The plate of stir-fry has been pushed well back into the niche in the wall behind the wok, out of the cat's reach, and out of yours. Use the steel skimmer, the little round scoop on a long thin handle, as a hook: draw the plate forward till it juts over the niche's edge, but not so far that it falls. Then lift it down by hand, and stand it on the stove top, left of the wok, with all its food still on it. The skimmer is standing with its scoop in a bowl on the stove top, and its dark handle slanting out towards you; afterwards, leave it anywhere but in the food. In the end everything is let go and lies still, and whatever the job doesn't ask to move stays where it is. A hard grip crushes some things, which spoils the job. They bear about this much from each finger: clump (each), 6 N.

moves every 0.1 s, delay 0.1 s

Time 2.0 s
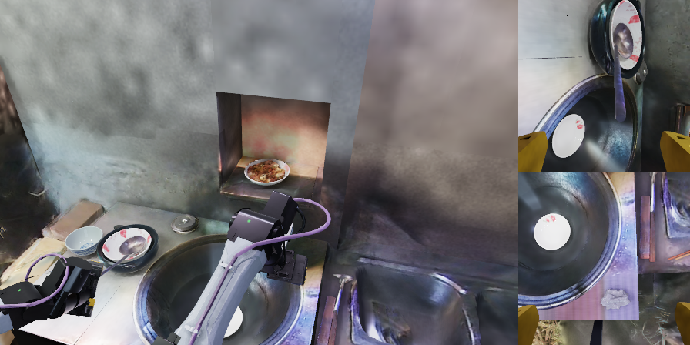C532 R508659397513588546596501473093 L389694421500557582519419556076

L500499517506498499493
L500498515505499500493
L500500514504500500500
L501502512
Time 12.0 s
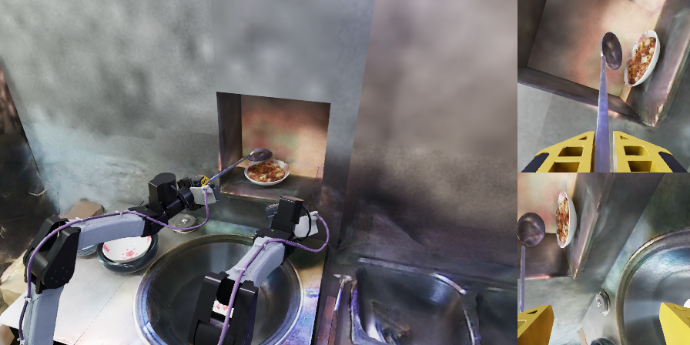C532 R516670456503546589523586454070 L461657491555503584528594478008

R503496524510507506500 L510492532513502504493
R504497524510508506500 L509498531512501505493
R505495525511509507500 L510499532513501505493
R505496527512509507500 L512498537514501506493
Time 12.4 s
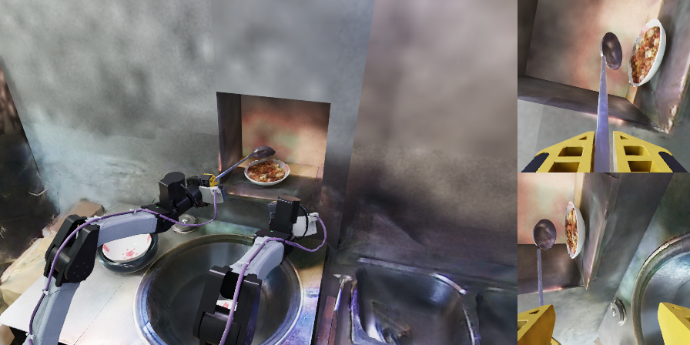C532 R517671462506541591514590459069 L465661501554501584519597486008

R504496523510508506500 L509497531512502504493
R504494521510507505495 L505498527511501504493
R504490519510507505495 L504496523510501503493
R504490518510506504500 L504494521509502503493
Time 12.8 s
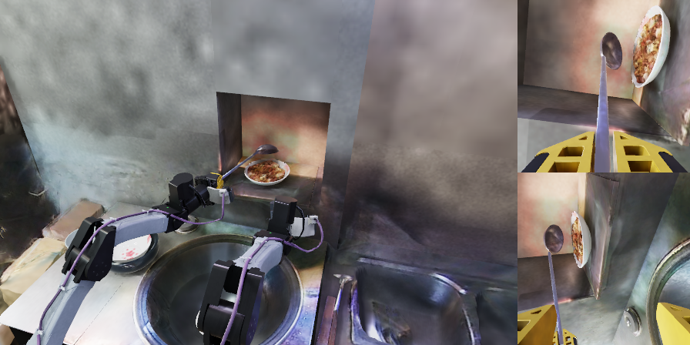C532 R517673467509537592504593463066 L469666510554498584512599494008

R503490517509505503500 L503495518508502502493
R503488516509505502500 L502496516506502502493
R502487514508504501500 L501498515505502502493
R502486514508503501500 L501499513504502502493
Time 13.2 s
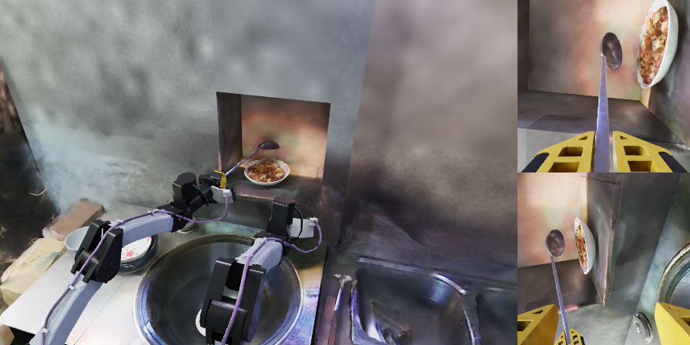C532 R518675470512535593498594465065 L471666515554494584509600501008

R502485513508503500500 L500501513503502502493
R502484514508503500500 L500503513502501502493
R502483514508503500500 L500505513
R502483513508502499500 L499505511
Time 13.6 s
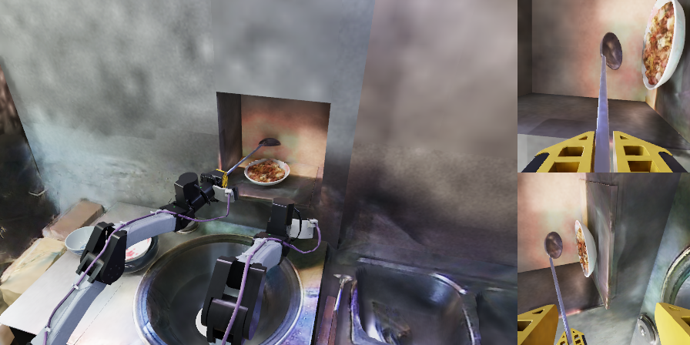C532 R518676472513534593495594466065 L472666517554492584508600505008

R502482511508502499500 L497504509
R501482510507502498500 L496502507
R501483509507501498500 L496500506
R501483509507501498500 L496499506
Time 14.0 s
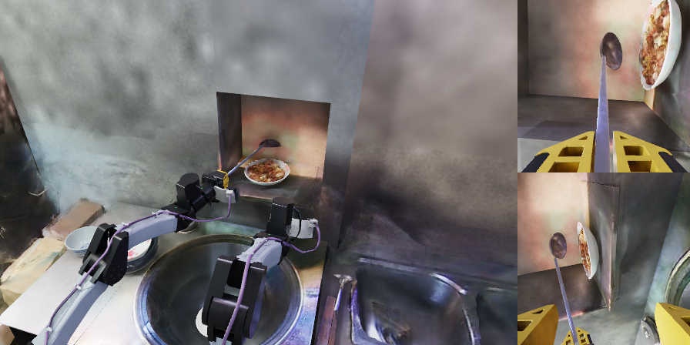C532 R519675472514533593493594468065 L472668518554492584507600505008

R501483509507501498500 L496499506
R500485508506501498500 L497499505
R500490505504501498500 L498501503
R500495502 L501503501
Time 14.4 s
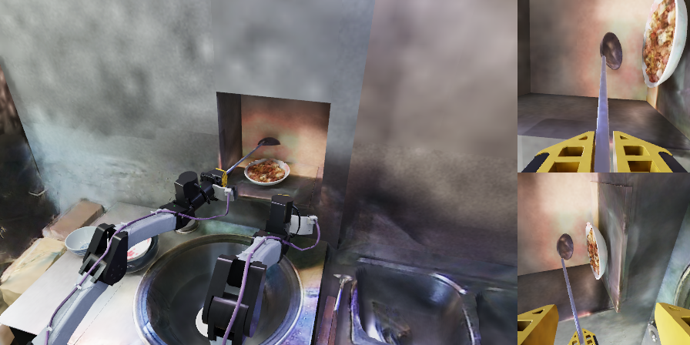C532 R519672474515528595495596472065 L471667520554492584507600505008

L503503499
L503502499
R500502500 L502500499
L502498499
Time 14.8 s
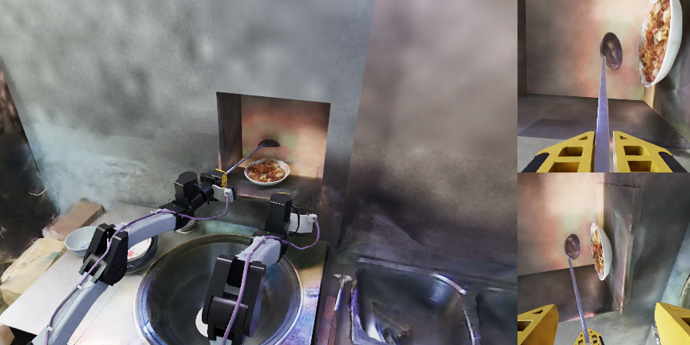C532 R519671475516526595495596474065 L471668520555493583506600504008

L501497499
L501497499
hold
hold
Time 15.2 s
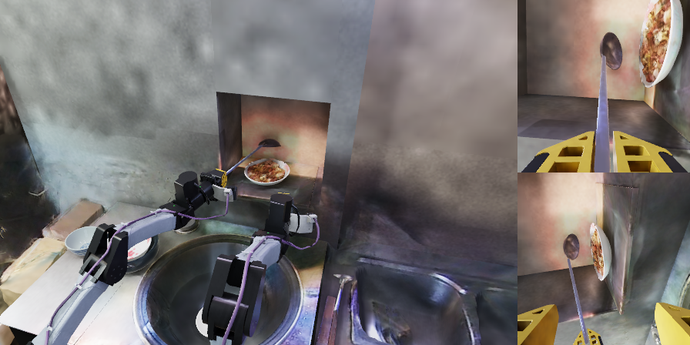C532 R519671475516527595495596474065 L471668520555493583506600504008

L499509504498500500493
L499519508496499500493
L499526510493499501493
L499532510491499502493
L498532508490499503493
L497528506491499504493
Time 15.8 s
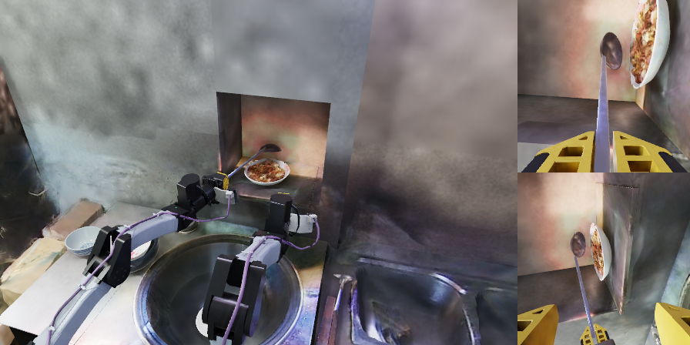C532 R519671475516527595495596474065 L472674522555497583506600500008

L495520502492499503493
L495514499493499502493
L494507493492499501493
L493504487491500502493
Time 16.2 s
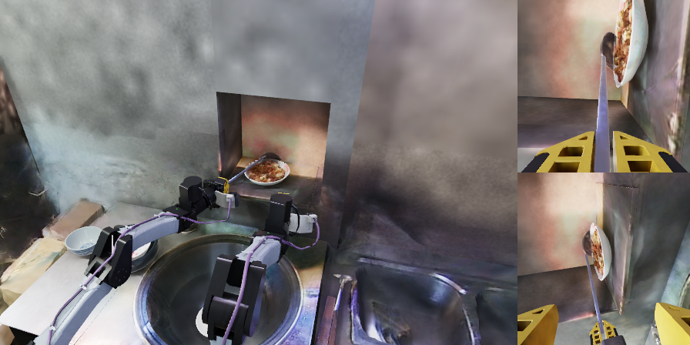C532 R519671475516527595495596474065 L472678522555502584504600495008

L492500480489500502493
L493493473487502501493
L492490469486502502493
L494489464485503502493
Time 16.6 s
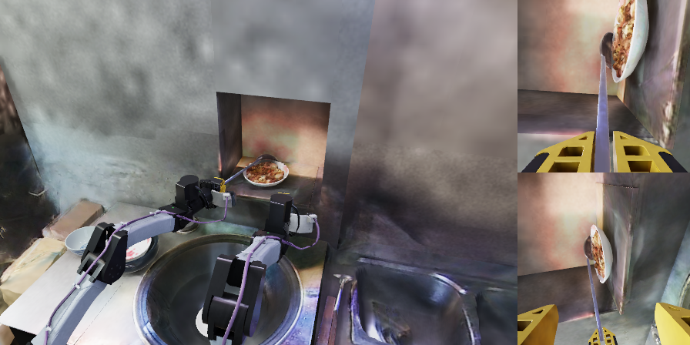C532 R519671475516527595495596474065 L469677519554506584506599489008

L496489462485503502493
L498491462486503502493
L500494465488504502493
L502499471490503502493
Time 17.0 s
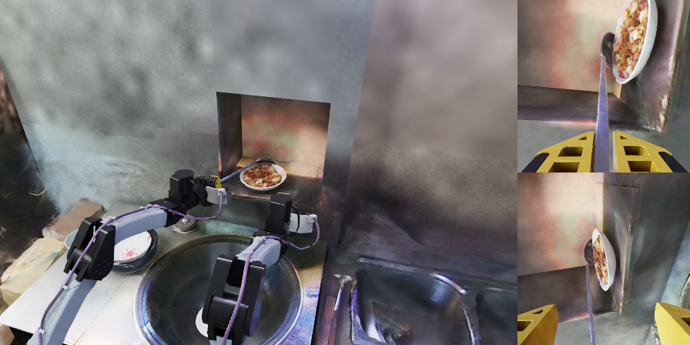C532 R519671475516527595495596474065 L466671512554513583507598481008

L502501473490503502493
L502501474491503502493
L502501473491504503493
L503501473491504503493
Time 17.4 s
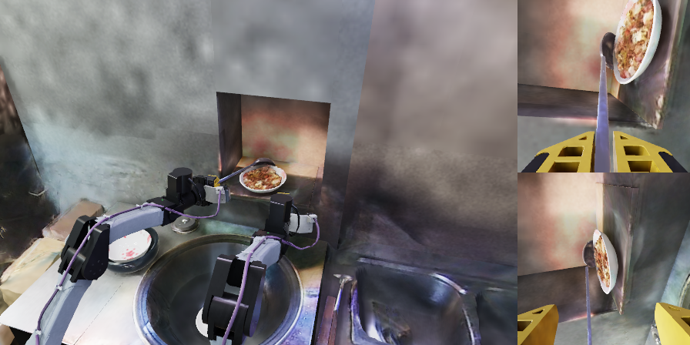C532 R519671475516527595495596474065 L465669509554515583508597477008

L503501474491504503493
L503502474491504503493
L502502473491504503493
L503503475492504503493
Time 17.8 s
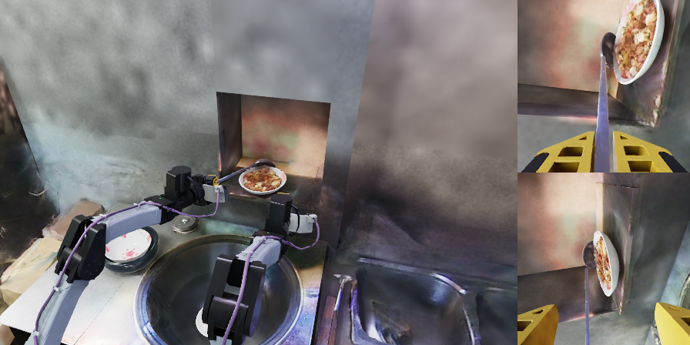C532 R519671475516527595495596474065 L465668507555517582508596475008

L503505477493504503493
L503506480493504503493
L504506481494504503493
L504507481494504503493
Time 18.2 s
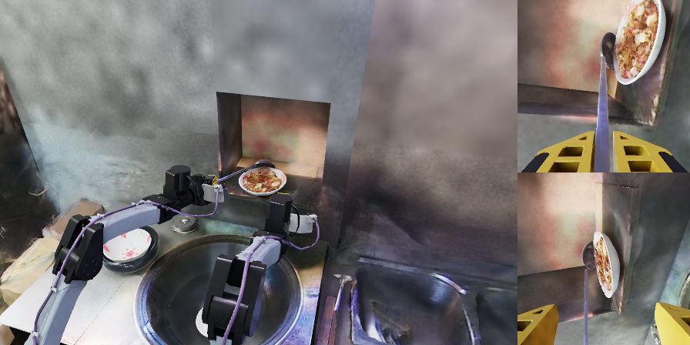C532 R519671475516527595495596473065 L465667506555518582508596473008

L504507481494504503493
L504507483494503503493
L504509488495503503493
L504511493496502502493
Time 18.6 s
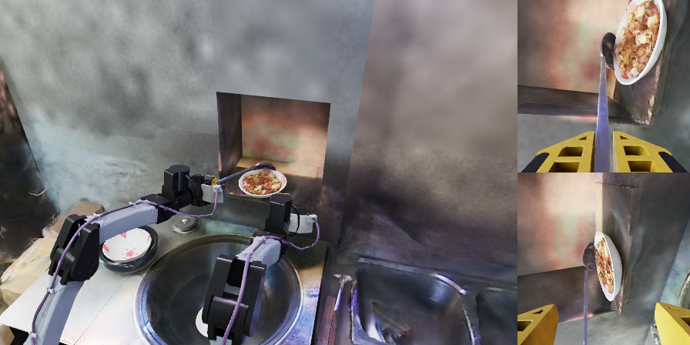C532 R519671475516527595495596473065 L465666502556520581507596471008

L502511497497502502493
L501509499497501501493
L501509499498501501493
L501509499
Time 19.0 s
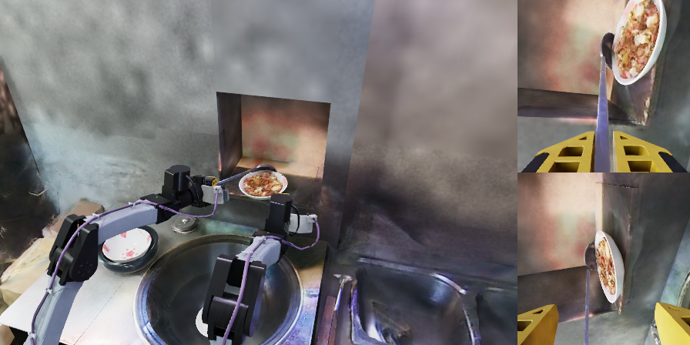C532 R519671475516527595495596473065 L465666501556521580506595470008

L501509499
L501508500
L501508500
L501508500
L501508500
L501508500
L501508500
L501507500
L501507500
L501507500
L501506500
L501506501
L500506501
R493506512498497501500 L500493502502500499493
R486512524497495501500 L500479504505500496493
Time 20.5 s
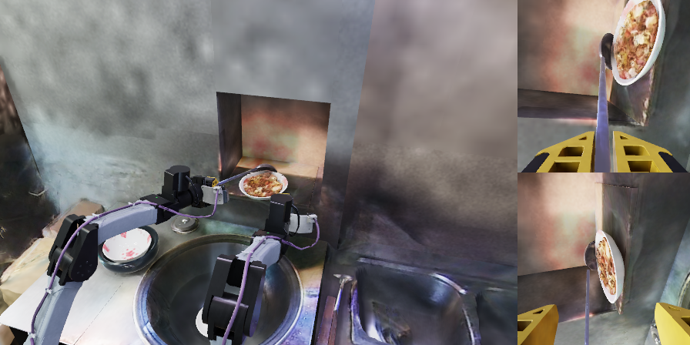C532 R519671475516527595495596473065 L466666501557521580506595470008

R486514523497495501500 L500478504506500496493
R484523523495494501500 L499463505509500493493
R485525523493495501500 L499448505513500491493
R490517520495496501500 L498447505513500490493
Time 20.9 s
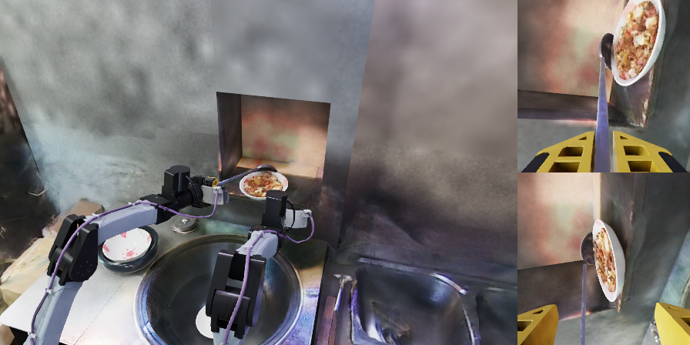C532 R515674483512529595496596471065 L466666500557521579506595470008

R488517519496495501500 L497432505517499488493
R487518519495495501500 L495418506520498486493
R491515515496496501500 L494419506520497486493
R494514508497497501500 L493422507520496487493
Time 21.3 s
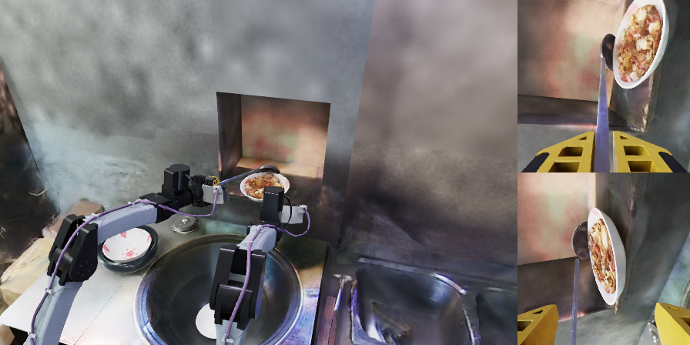C532 R512676490508531595497595469065 L467664500560521577506595469008

R496513500497498501500 L491428508519495487493
R497511503497498501500 L489424509520494487493
R498511503497498501500 L489425509520494487493
R498511503 L489426509520493487493
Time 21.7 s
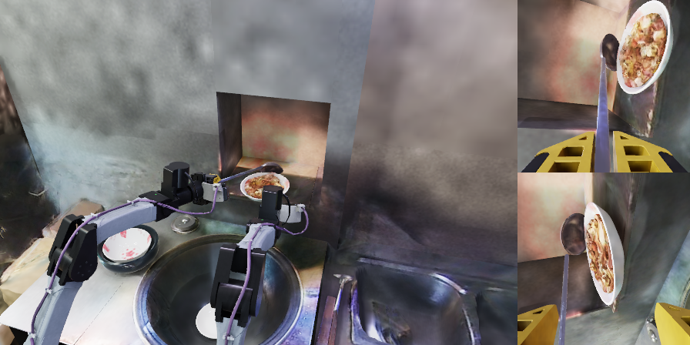C532 R511677491507532594498595468065 L468662499562520576507595470008

R498511501 L488428510520493487493
R497510501 L488429510520493487493
R498509501 L488429510520493487493
R498509501 L488429510520493487493
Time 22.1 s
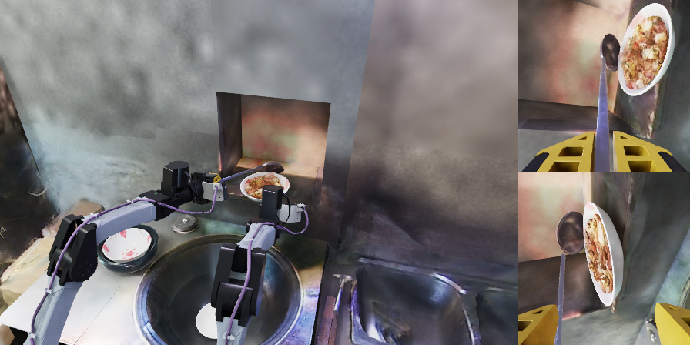C532 R511678491507533594497594467065 L468661499563519576507595470008

R494512510498498500500 L488432510519493488493
R491513518498497500500 L488441509518493489493
R488513524498496500500 L490453507515494490493
R487513524497496500500 L493464505513495492493
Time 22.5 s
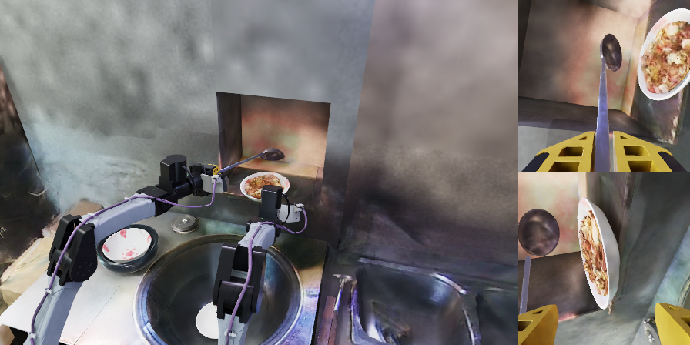C532 R509681495504534594498594466065 L468652500562511577512596477008

R490511521497497500500 L495470503511497494493
R492509519497497500500 L497474501509498494493
R495509516497498501500 L498478500508499495493
R495510515497498501500 L499482499506500497493
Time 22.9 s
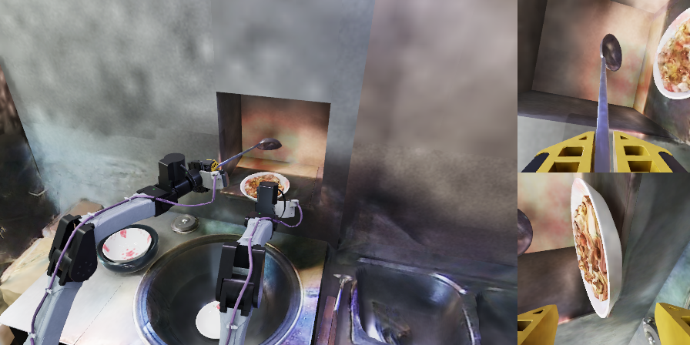C532 R506683503501535594500594465065 L467648501560504580516597483008

R496511514497499501500 L499487499504500498493
R496511513497499500500 L500492498
R496509508 L500496499
R497508506 L500498499
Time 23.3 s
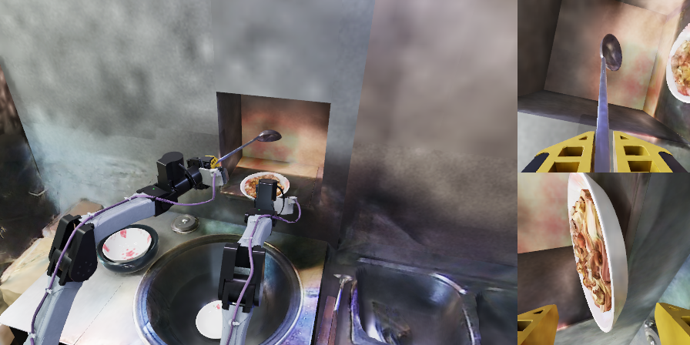C532 R504685508499536593500593464065 L467645501559499580519597487008

R499507506
R500505506
R500507507
R500508507
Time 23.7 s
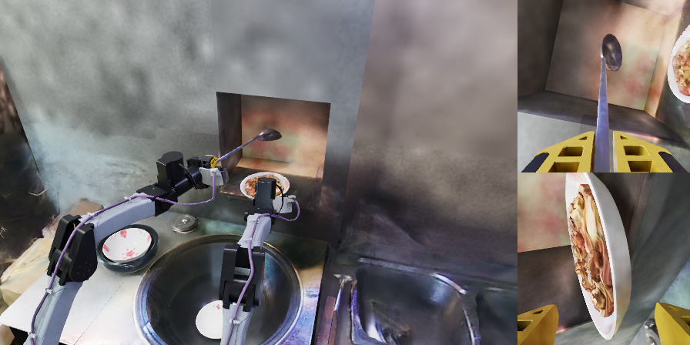C532 R504686510499537593500593463065 L467644501559499580519597487008

R500507505
R500507504
R500507505
R501504505
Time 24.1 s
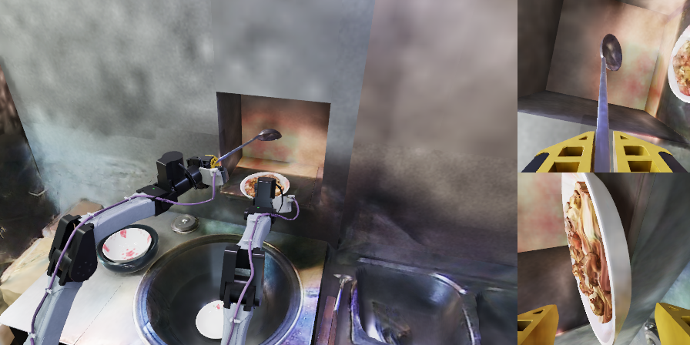C532 R503686512498537593500593463065 L467644501559499580519597487008

R500505502
R500507500
R501506499
R501505500
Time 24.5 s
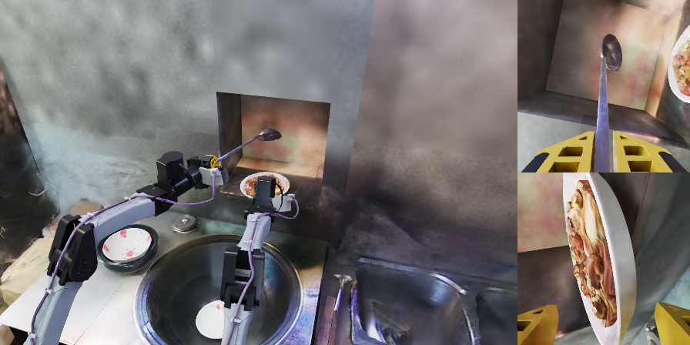C532 R503686513498537593500593463065 L467644501559499580519597487008

R501505500
R501505500
R501504500
R501504500
R501504500
R501503500
R500503500
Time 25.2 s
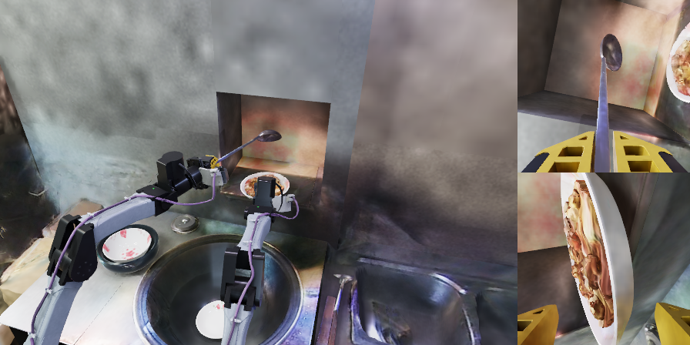C532 R503687513498538593500593462065 L467645501559500580518597487008

hold
hold
hold
hold
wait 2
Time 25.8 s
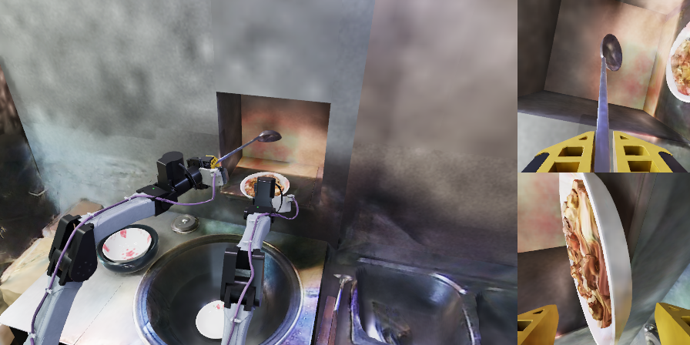C532 R503687513499538593500593462065 L467645501559500580518597487008

R499500499499504501500
R496499498499508501500
R494499497498512501500
R493495497499514501500
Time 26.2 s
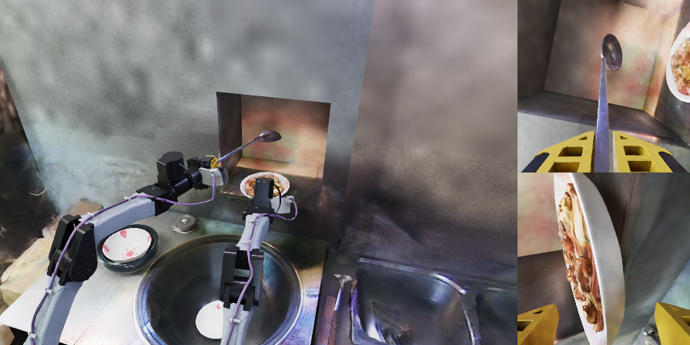C532 R503690513502540592499592460065 L467645501559500580518597487008

R495485496501515501500
R499482495501516501500
R503482494501516501500
R504480494502515501500
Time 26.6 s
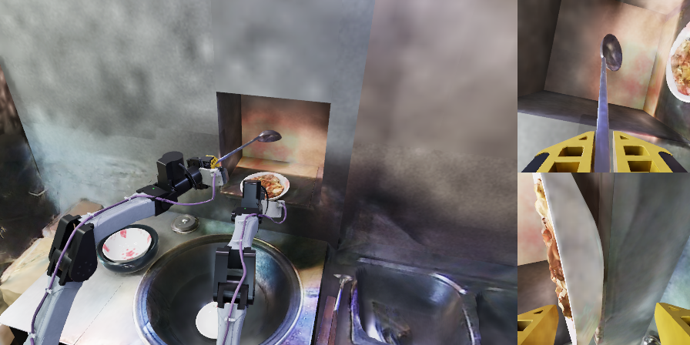C532 R498693513513543589494590457065 L467645501559500580518597487008

R504478494503513501500
R504478495503512501500
R504478495503509501500
R504477496503506501500
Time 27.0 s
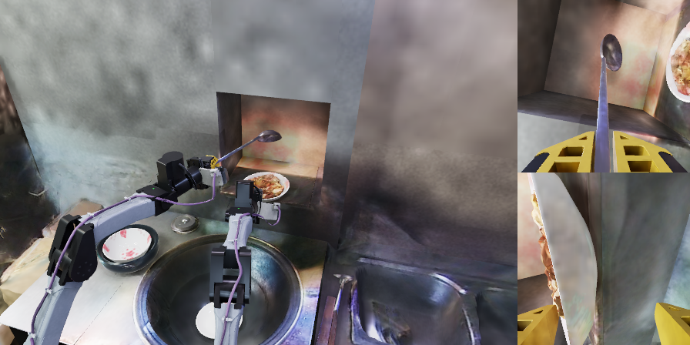C532 R498694512523544587490590457065 L467645501559500580518597487008

R505476497503504501500
R505476498503503501500
R504476498504502500500
R504478499504502500500
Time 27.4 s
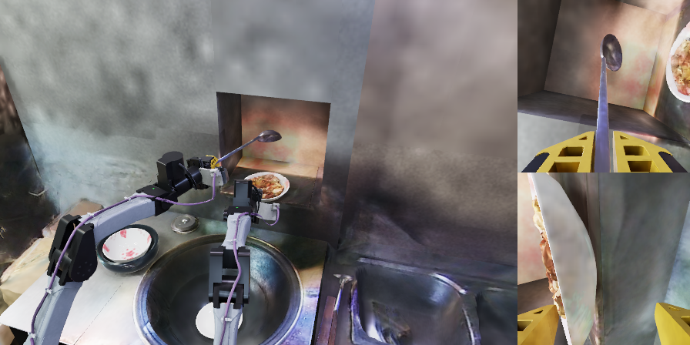C532 R498693512525545586488590457065 L467645501559500580518597487008

R503482499503501500500
R502482499503501500500
R502483499503501500500
R502487499
